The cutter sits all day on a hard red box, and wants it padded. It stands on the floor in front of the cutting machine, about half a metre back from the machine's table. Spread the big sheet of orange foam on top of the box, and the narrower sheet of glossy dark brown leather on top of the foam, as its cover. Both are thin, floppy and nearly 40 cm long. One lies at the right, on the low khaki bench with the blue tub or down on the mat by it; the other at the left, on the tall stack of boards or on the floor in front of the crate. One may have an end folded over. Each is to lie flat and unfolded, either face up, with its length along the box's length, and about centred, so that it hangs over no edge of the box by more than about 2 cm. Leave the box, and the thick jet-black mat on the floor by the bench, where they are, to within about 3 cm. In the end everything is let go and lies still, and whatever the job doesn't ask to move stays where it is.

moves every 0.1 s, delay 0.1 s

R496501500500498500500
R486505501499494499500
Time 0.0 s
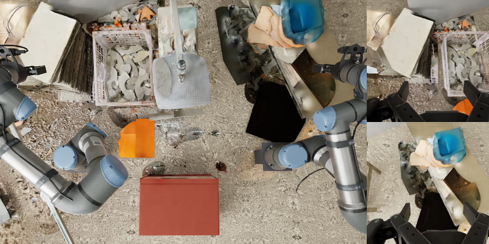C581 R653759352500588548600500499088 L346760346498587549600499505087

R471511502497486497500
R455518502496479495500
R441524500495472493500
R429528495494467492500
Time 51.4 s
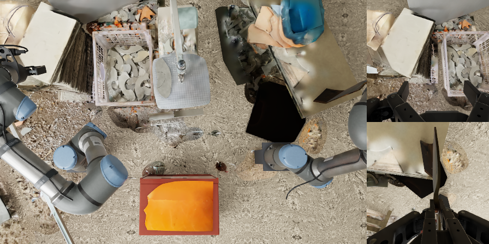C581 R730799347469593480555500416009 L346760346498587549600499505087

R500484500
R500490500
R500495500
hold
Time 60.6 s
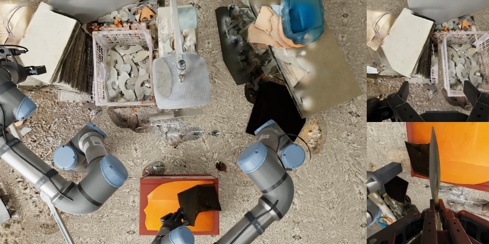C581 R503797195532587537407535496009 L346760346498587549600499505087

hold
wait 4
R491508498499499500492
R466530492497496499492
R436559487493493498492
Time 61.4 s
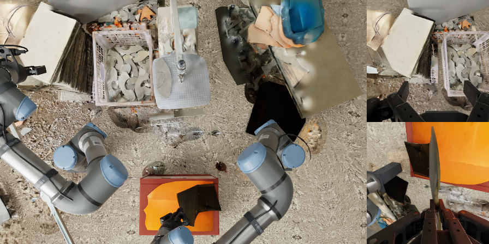C581 R500799194531587537407536495009 L346760346498587549600499505087

R415584487491490497492
R412596493490489497492
R425590500492490498492
R450564504494493499492
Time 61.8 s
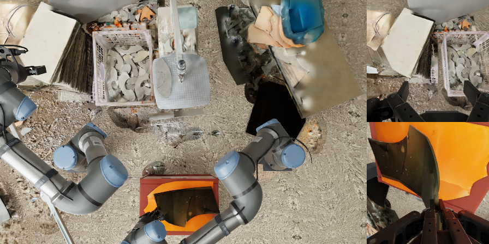C581 R472828191530590531409537480009 L346760346498587549600499505087

R478530503497497500492
R494508501
hold
hold
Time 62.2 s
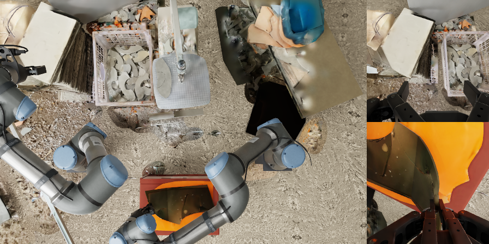C581 R463840192529591529411537475009 L346760346498587549600499505087

hold
R498505499498500499492
R496510499496499498492
R495514499495498498492
R495515499495498498492
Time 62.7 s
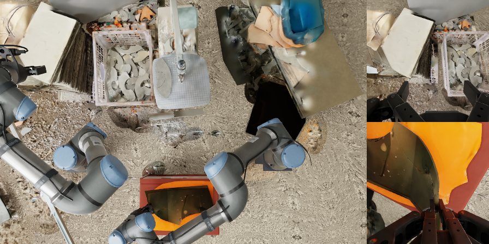C581 R462843192530592526411537472009 L346760346498587549600499505087

R495516499494498498492
R495516499494499497492
R496514499495499498492
R496514499496499498492
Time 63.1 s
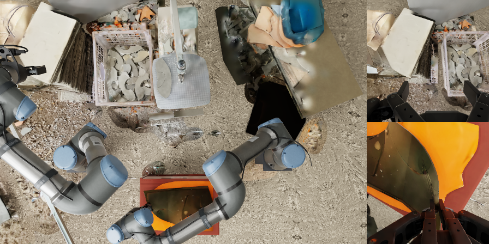C581 R460848192533593520413537468009 L346760346498587549600499505087

R497513499496498498492
R497512499496498498492
R498507500498499499522
R499503500499500499522
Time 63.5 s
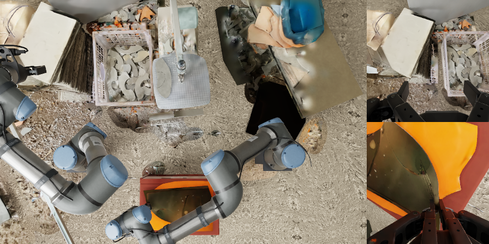C581 R459852191534593516414537465009 L346760346498587549600499505087

R500501500500500499522
R500501500500500500512
hold
hold
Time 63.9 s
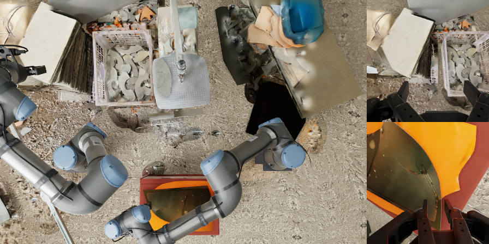C581 R459852191534593516414538465031 L346760346498587549600499505087

R500498499
R500498499
hold
hold
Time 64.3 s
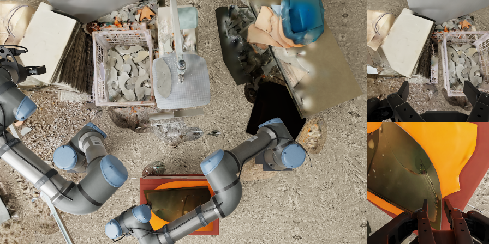C581 R459852191534593516414538465031 L346760346498587549600499505087

hold
R498494499500500500520
R496489498500500500520
R495487498500500500519
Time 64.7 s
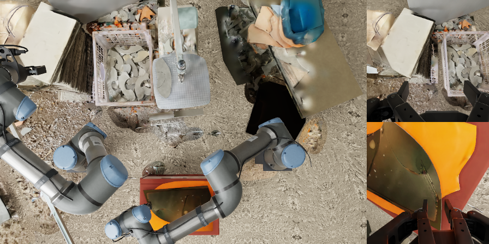C581 R458849191533593516414537465043 L346760346498587549600499505087

R496491498500500499527
R496490498500500499520
R495490498500500499520
R497496500501500500511
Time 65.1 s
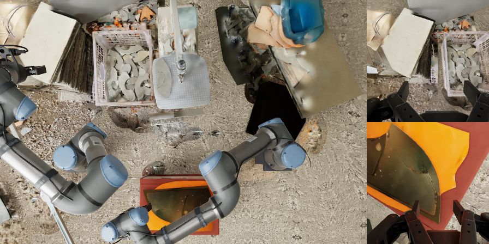C581 R456845190534593516414537465065 L346760346498587549600499505087

hold
R501504502
hold
hold
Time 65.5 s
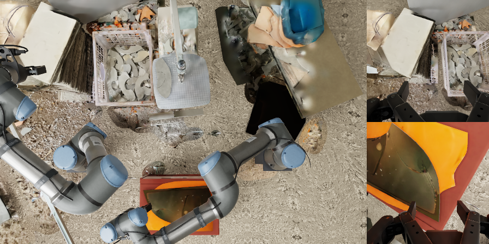C581 R456844190534593516414538465071 L346760346498587549600499505087

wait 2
R500498499
R503491497500501501500
R508481494500503503500
R515471492500504505500
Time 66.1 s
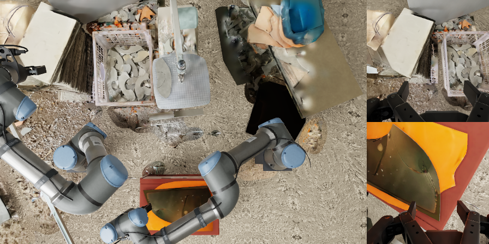C581 R457842189533593516413536466071 L346760346498587549600499505087

R520461491500505507500
R526455491499506508500
R533452493499507508500
R541451496499508509500
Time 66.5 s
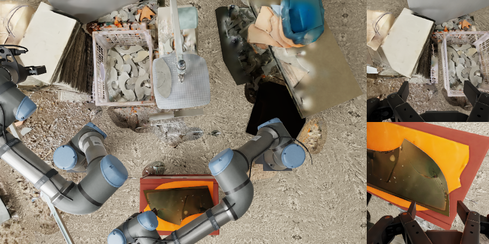C581 R466826186525596513408528473071 L346760346498587549600499505087

R547453500499509509500
R552456504498509510500
R555461508497509509500
R558467512497509509500
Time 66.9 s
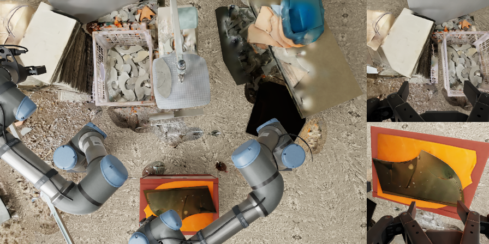C581 R484810187514599509403516483071 L346760346498587549600499505087

R558474515496509508500
R556481517496508508500
R552487518496507507500
R546492517497506506500
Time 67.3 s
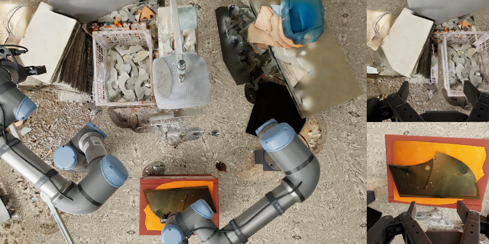C581 R504802192505600503400505493071 L346760346498587549600499505087

R538496516497505504500
R529499512498504503500
R518500508499503502500
R508500503
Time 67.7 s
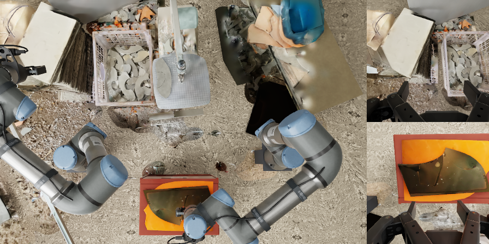C581 R516801197500600500400500498071 L346760346498587549600499505087

R502500501
hold
hold
hold
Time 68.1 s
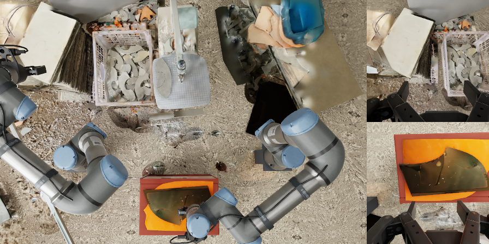C581 R516801197500600500400500499071 L346760346498587549600499505087

hold
hold
hold
hold
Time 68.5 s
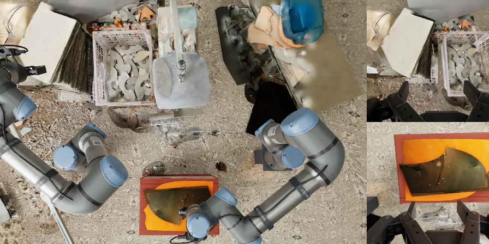C581 R516801197500600500400500499071 L346760346498587549600499505087

hold
hold
hold
hold
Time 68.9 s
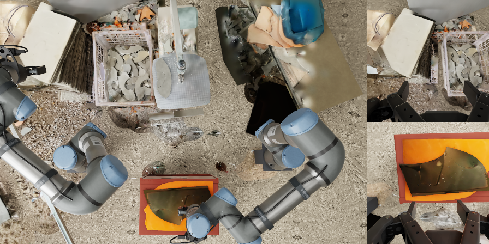C581 R516801197500600500400500499071 L346760346498587549600499505087

hold
hold
hold
hold
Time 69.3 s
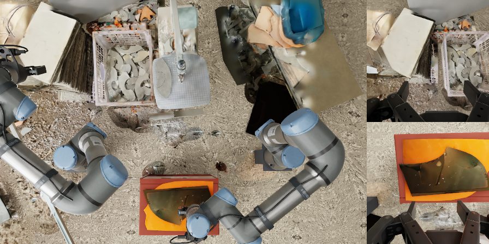C581 R516801197500600500400500499071 L346760346498587549600499505087

done
